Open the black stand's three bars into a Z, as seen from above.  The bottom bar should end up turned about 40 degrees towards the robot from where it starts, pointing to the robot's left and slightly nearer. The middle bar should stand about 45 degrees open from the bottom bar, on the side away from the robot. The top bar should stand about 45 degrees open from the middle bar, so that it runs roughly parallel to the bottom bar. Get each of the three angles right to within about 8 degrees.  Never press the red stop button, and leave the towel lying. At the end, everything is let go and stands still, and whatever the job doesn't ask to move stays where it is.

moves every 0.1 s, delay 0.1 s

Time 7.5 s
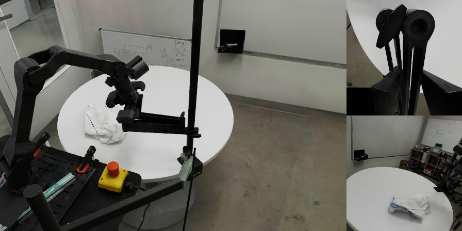C541 R469678455525596515517481597022

R501500489498498500479
R501500489498498500479
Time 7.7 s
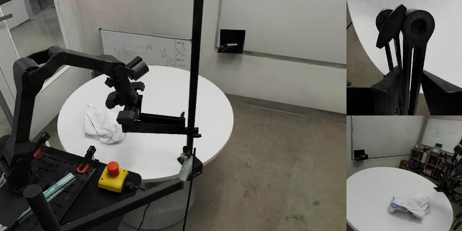C541 R469678454525596515515481597019

R501501489498499500485
R501501491498500500486
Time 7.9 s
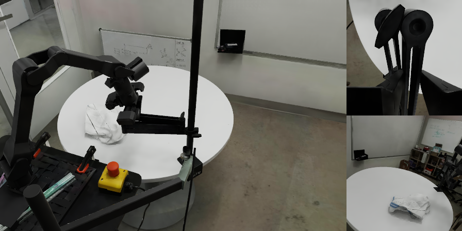C541 R468678453524596516513481597015

R501501493498501500486
R501501493
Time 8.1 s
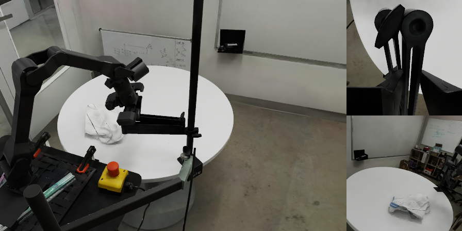C541 R468678452524596516512481597015

R502500494
R501500493
R501500493
R501501493
R501501493
R501501499498504500490
R501500505498506500490
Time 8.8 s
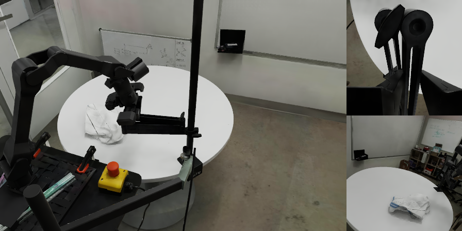C541 R468678452524596515513481597015

R501500509498507500490
R502499512500507500490
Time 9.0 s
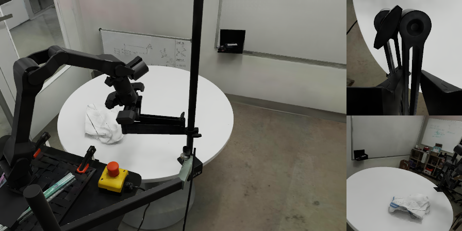C541 R468678452525596512515484598015

R501500513501507500490
R501500515501507501490
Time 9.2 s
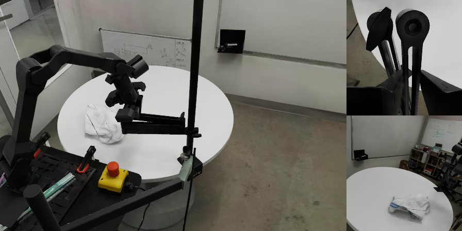C541 R469678454525596508521486597015

R502500516501507501490
R502499518502507500490
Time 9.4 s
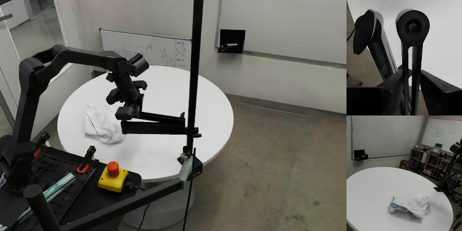C541 R469678456525596507525486596015

R502500517501507500490
R502500516501507500490
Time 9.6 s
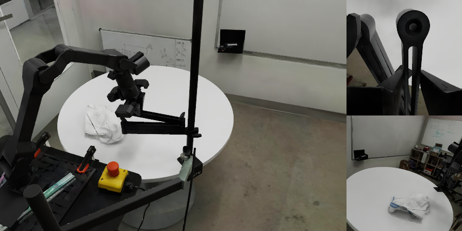C541 R470678459526597505532486594015

R503500517501508500490
R504499517502509500490
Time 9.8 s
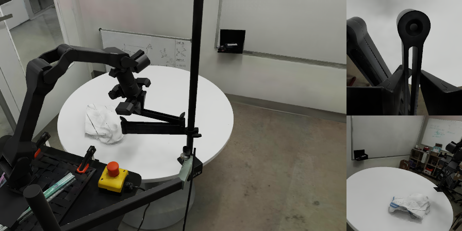C541 R471678461526596504537486592015

R506500517502509500490
R506500516502509501490
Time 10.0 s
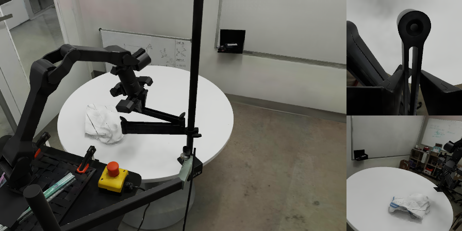C541 R471678463526596503541486590015

R503500518501508501490
R501499518501507500490
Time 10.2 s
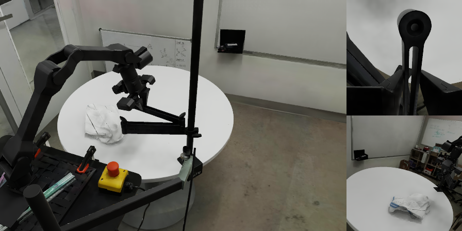C541 R473678467526596501548486586015

R499500518501506500490
R498500519502506500490
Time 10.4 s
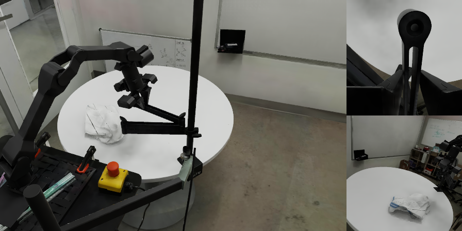C541 R474678468527596499552486584015

R497500520502505500490
R493500520
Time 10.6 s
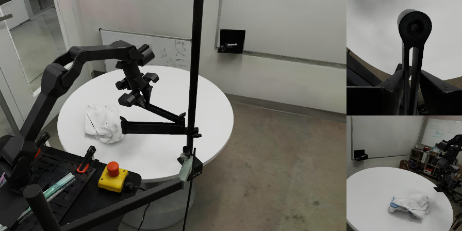C541 R475678470528596497557486581015

R489499521502498501490
R486500523503496502490
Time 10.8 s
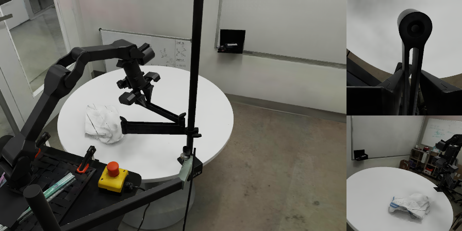C541 R476678472529595495559486579015

R484499524503496502490
R481500526503495502490
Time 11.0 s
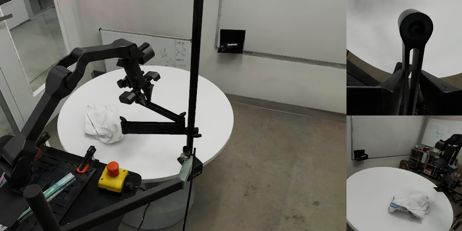C541 R476678473530595495559486580015

R478501525503492502490
R477500523503489502490
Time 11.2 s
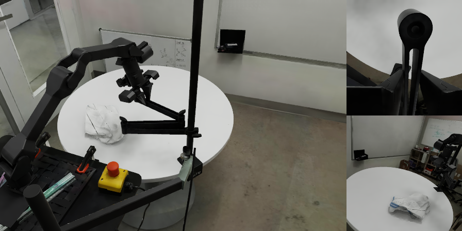C541 R475678475531595495557486581015

R475501522502488503490
R475500522503488503490
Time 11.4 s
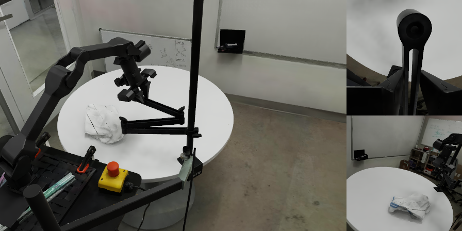C541 R473678477531595496553486584015

R475500521503488503490
R474500519503488503490
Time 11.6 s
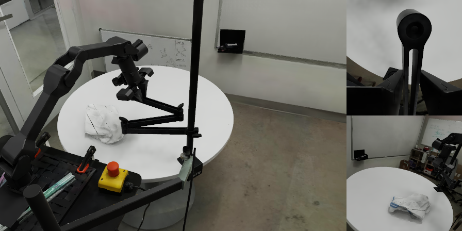C541 R471678480531595499546486587015

R473500518502488503490
R473500517502488503490
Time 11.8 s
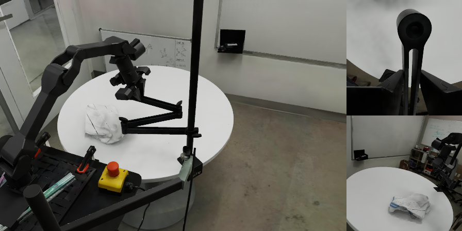C541 R468678482531595501541486590015

R478501515502491503490
R478500513502492503490
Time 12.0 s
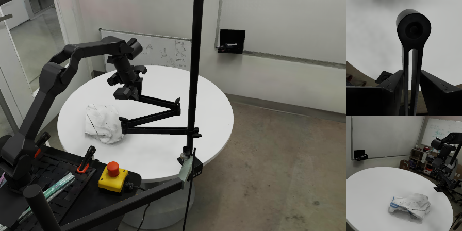C541 R466678484531595502535486593015

R477500513502491503490
R475501513502490503490
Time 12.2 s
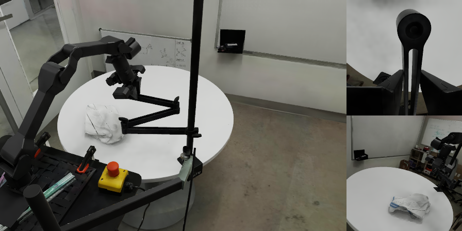C541 R465678484531595503533486593015

R476500513502491503490
R477500512502492503490
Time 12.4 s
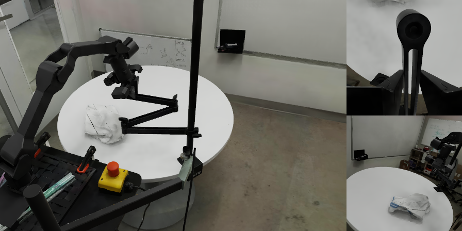C541 R462678486531595505527487595015

R479500511502493503490
R479501511502493503490
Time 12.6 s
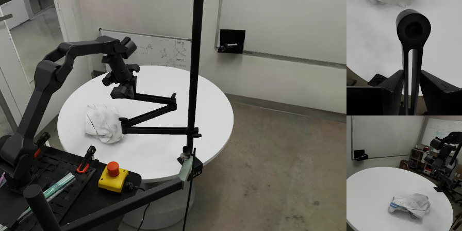C541 R460678486531595506524487596015

R479500510502493503490
R480500509502493503490
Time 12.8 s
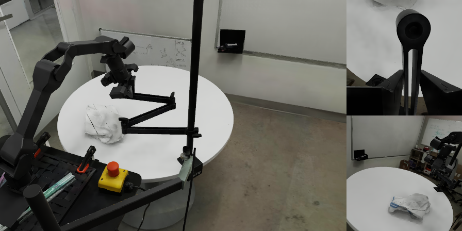C541 R459678487531595507521487597015

R481500509502494503490
R482500509502495503490
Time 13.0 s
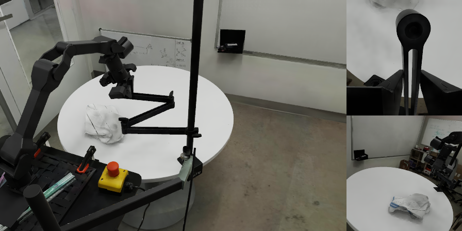C541 R458678487530595507518487597015

R482500509502495504490
R482500508502495504490
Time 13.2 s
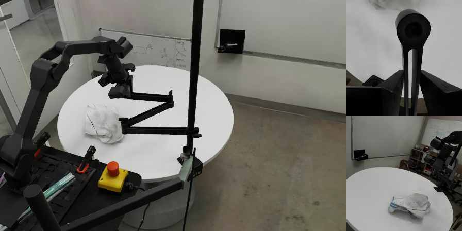C541 R457678487530595508516486598015

R482501507502494503490
R482500508501494503490
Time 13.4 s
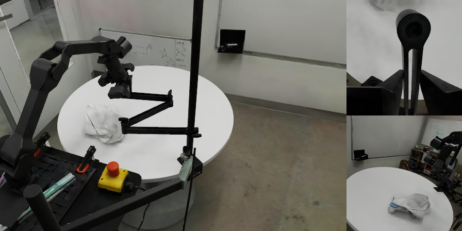C541 R456678488530595509515486598015

R482501508501495503490
R483500509502495503490
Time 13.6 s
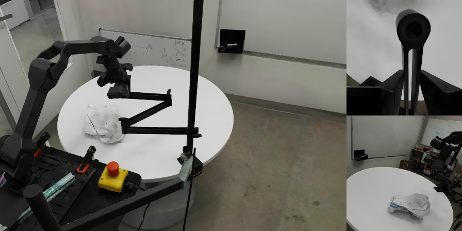C541 R455678488529595510513486598015

R482501507502495503490
R483501507501495503490
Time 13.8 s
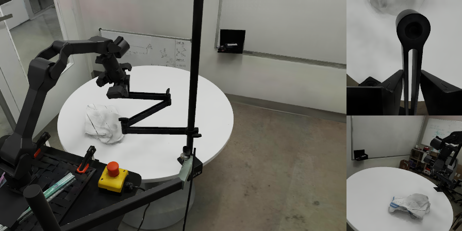C541 R454678488529595510511486598015

R482500507501494503490
R485500507502496503490
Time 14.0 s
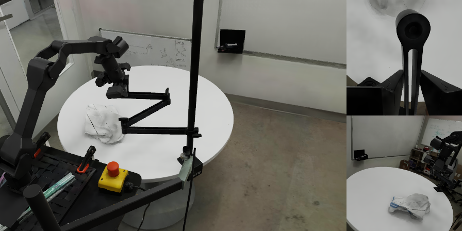C541 R453678488529595510509486599015

R486500506501497503490
R487500507501497503490
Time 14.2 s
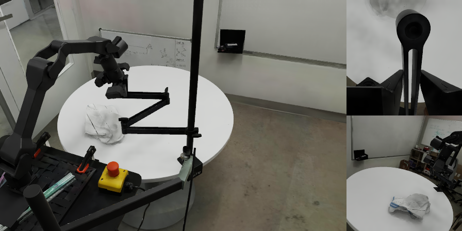C541 R452678489529595511508486599015

R487499507502497503490
R488500507502498503490
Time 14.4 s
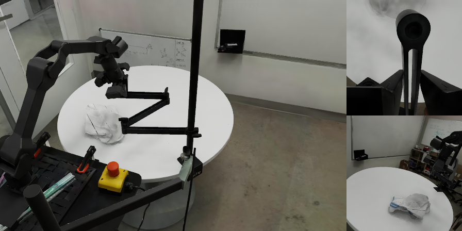C541 R452678489529595511508486599015

R487500506501498503490
R488500506501498503490
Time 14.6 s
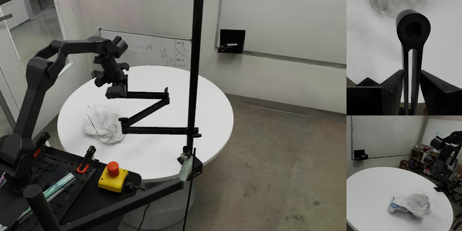C541 R452678489528595511507486599015

R488500507502497503490
R488500506502497503490
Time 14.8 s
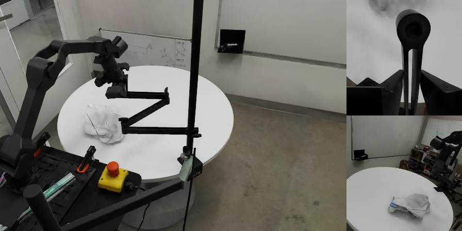C541 R452678489528595511508486599015

R494500504501498503490
R499500502501499503490
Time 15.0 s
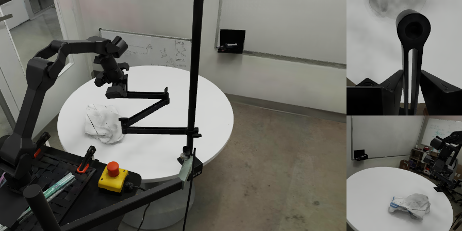C541 R452678489528595512507486599015

R503500500501500503490
hold
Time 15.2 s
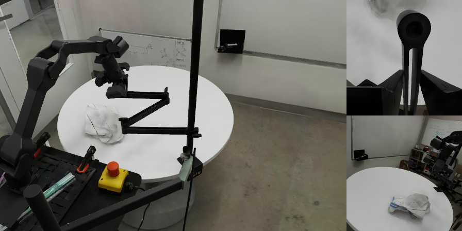C541 R452678489526596512507486599015

R499499500501499501540
R501496500501500500540
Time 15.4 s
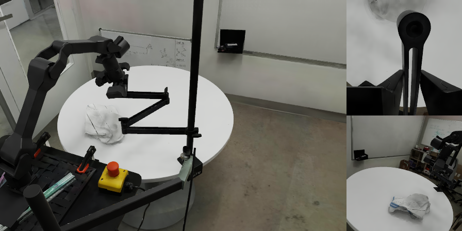C541 R452678489524596513506485599017

R498484499501500501540
R497471497500500501520
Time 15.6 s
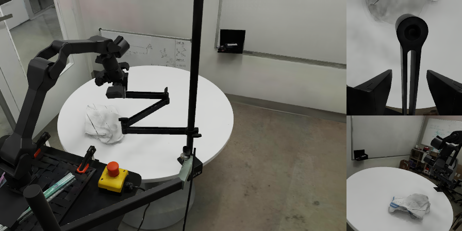C541 R451677490523596514506484599050

R494458496
R493452496
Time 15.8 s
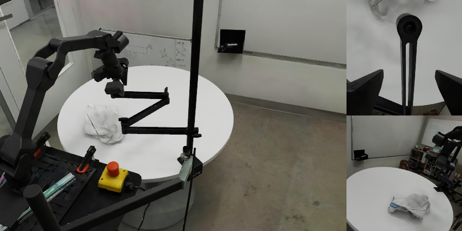C541 R451671489523596514506485599061

R496470498
R498489500
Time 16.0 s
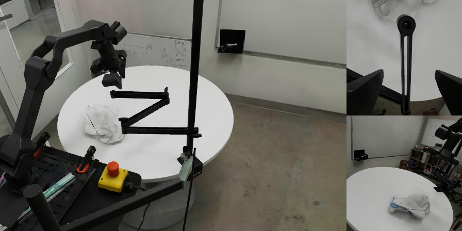C541 R449662488523596514506484599061

hold
hold
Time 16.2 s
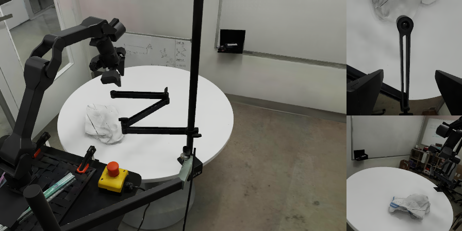C541 R449661488523596514506484599061

hold
hold
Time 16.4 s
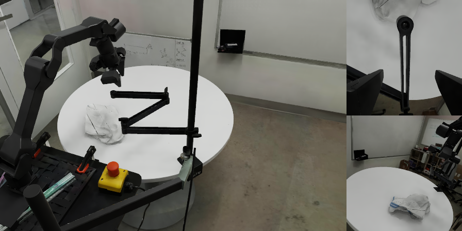C541 R449661488523596514506484599061

hold
hold
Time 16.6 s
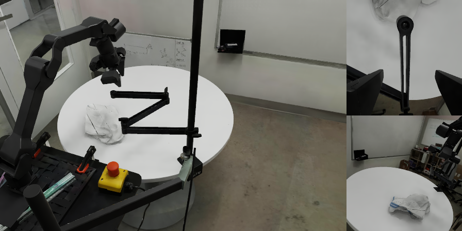C541 R449661488523596514506484599061

hold
hold
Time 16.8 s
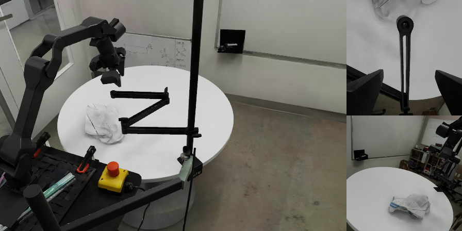C541 R449661488523596514506484599061

hold
hold
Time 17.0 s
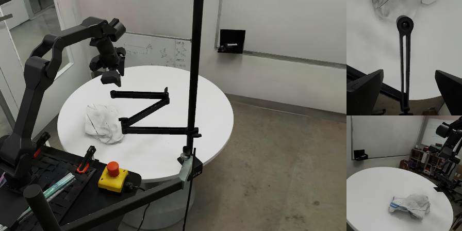C541 R449661488523596514506484599061

hold
hold
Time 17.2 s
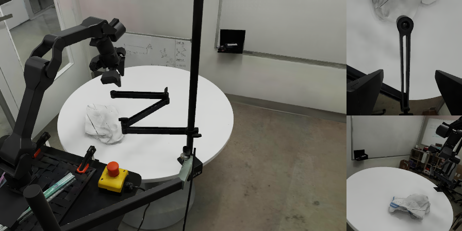C541 R449661488523596514506484599061

hold
hold
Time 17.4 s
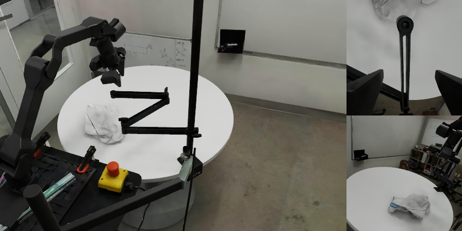C541 R449661488523596514506484599061

done
